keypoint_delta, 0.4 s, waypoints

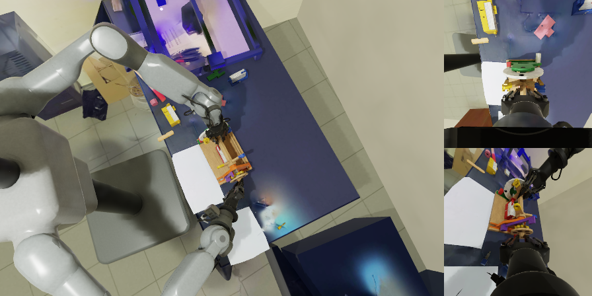R 79 1208 171, 32 61 73, 62 -71 32, 19. L -4 1211 335, 12 97 -22, 89 -1 46, 21. Camera 1344, 0 97 25, 100 0 0

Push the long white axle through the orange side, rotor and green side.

R500500500512487506488513494 L500500500513500507487500493
